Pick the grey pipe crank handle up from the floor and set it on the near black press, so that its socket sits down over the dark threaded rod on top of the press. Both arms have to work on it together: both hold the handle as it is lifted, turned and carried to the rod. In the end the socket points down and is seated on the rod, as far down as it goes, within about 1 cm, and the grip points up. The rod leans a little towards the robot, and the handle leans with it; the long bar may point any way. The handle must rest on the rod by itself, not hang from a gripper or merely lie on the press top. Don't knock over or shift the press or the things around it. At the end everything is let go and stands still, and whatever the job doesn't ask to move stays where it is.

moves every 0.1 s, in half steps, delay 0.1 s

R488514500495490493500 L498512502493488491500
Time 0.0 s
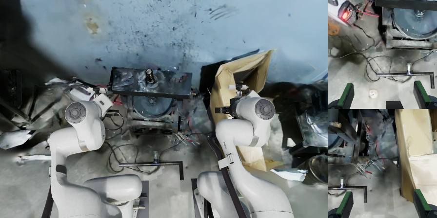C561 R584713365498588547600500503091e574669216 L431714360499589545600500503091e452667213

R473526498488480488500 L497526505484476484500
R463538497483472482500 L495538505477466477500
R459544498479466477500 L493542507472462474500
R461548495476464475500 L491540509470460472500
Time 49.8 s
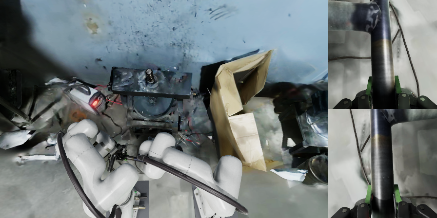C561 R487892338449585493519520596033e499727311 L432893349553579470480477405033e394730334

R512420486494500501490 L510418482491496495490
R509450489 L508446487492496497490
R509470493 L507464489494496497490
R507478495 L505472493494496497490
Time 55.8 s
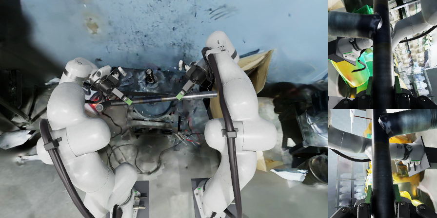C561 R520695370434530431506594534033e565647307 L465700366580517442495406466033e431648302

R481412567497506505490 L478402570487494496490
R477406580497508505490 L473398581487494496490
R476412584497506505490 L470402587489496495490
R474420588496504503490 L469410593489496495490
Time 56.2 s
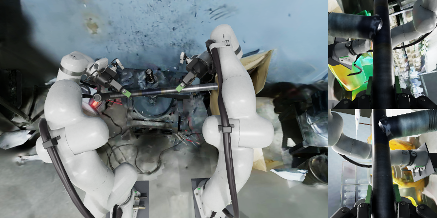C561 R519686377429526434505595531033e564649311 L465690372582514445496405469033e429650304

R472430591496502501490 L465418598489496495490
R473436595496502501490 L464424604487496496490
R476454570 L469444581489500495490
R479464568 L469452579491500495490
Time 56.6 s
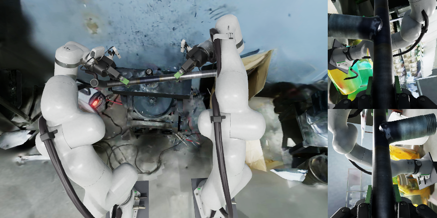C561 R517677389425521438505596527033e561654320 L463680383584512447497404472033e424654309

R481468563500496498490 L472458577491500495490
R481468563 L472456577491500495490
R485474549 L474462562494500497490
R486480542502496500490 L478468556495500497490
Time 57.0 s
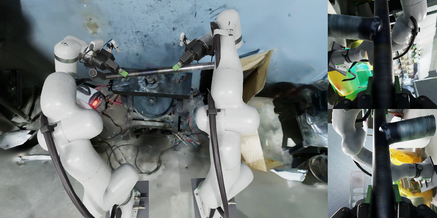C561 R516674397424520438505597525033e561659327 L461677391584510447496403475033e420659316

R487484538 L479470551495500497490
R489484536 L479470549494500497490
R489484534 L480472547494498497490
R490486530 L480472543495498497490
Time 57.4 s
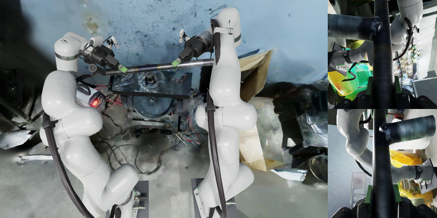C561 R515673401423519439505597524033e561663331 L461677396584510447496403476033e419663320

R490486528502496500490 L480474541495498497490
R490486528 L482474541495498497490
R492486527 L482474541495498497490
R493486521 L483474535495498497490
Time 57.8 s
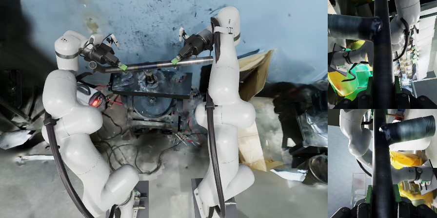C561 R514673405423519439505597524033e562666334 L460676399584510447497403476033e418666323

R492486515 L484474529495498497490
R493488509 L483476525495498497490
R493486507 L483474521495498497490
R493486505 L484474518495498497490
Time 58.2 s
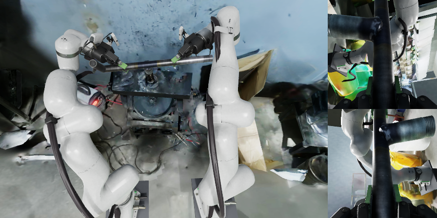C561 R514673406423519439505597524033e563667336 L460676400584510447496403476033e417668325

R495486505502494500490 L484474518495498497490
R495488505 L484476518495498497490
R495488505 L484476518495498497490
R494488503 L484476518495498497490
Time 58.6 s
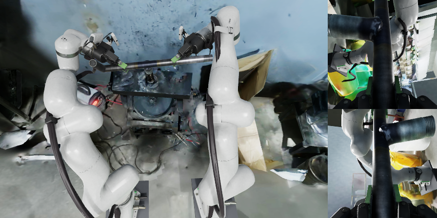C561 R514673407423519439505597524033e563667336 L460676401584510447496403477033e417668325

R494488503 L484476518
R494488503 L484476516
R493494505504496499490 L482484519
R491498505506496499490 L481490521497500494490
R491502505506496497490 L481494523499500494490
R489506506508496497490 L479498523
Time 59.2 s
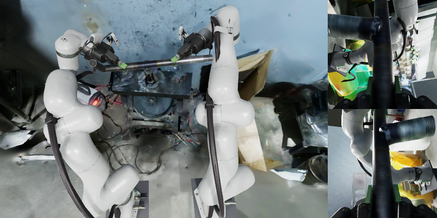C561 R514673407423519439505597523033e563668337 L460677401584509447496403477033e417669325

R489508506508496497490 L479502523
R489510506510496497490 L479504523
R489508506510498497490 L479502521503500495490
R488504504510498497490 L479498521503500495490
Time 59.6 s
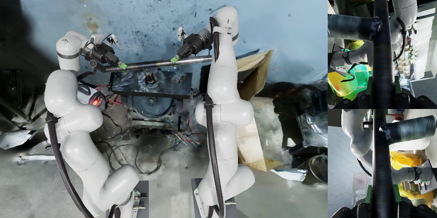C561 R514675407423519439506597523033e563668337 L459679402584508447495403478033e416670326

R490502503510498499490 L480494519
R490500501510496499490 L480492517
R490500501510496499490 L480490517
R490500501510496499490 L480490517
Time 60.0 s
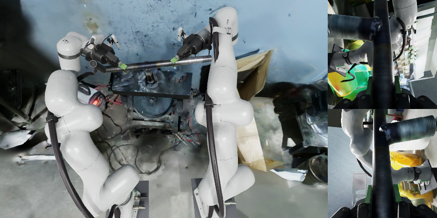C561 R514675408423519439506597523033e562669337 L459679402584507447494403478033e416671327

R490500501510496499490 L480490517
R490500501510496499490 L480490517
R490500501510496499490 L482490515
R494500501508498501490 L484490514
R496502501506498501490 L488488512
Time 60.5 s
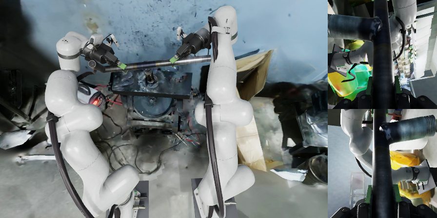C561 R513675408424521439507597525033e562669338 L458680403584507446493403477033e416672328

L490486512
L491484509
L493484509
L493484509
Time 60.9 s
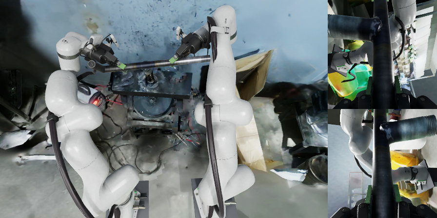C561 R512675408424522438507596526033e562669338 L458680403584506446493403477033e415673329

L493484507
L493484507
L493484507
R506508497504500501490 L497494505504496501490
